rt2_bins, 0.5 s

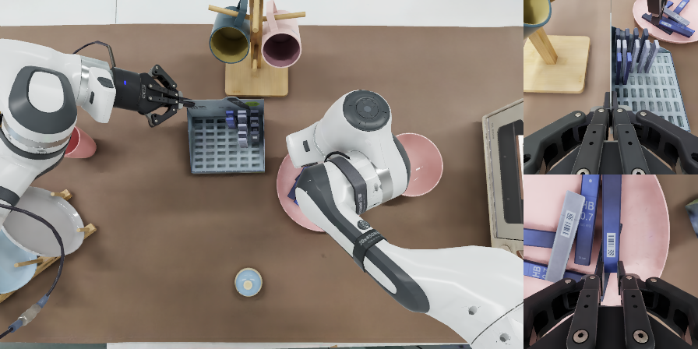R 564 -123 31, -9 9 -99, 50 87 3, 18. L 683 157 130, 1 -77 -63, -100 -1 0, 3. Camera 439 -1 854, 12 0 -99, -1 -100 0

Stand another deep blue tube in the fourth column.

0 116 150 167 113 82 161 255 128 128 128 128 128 128 255
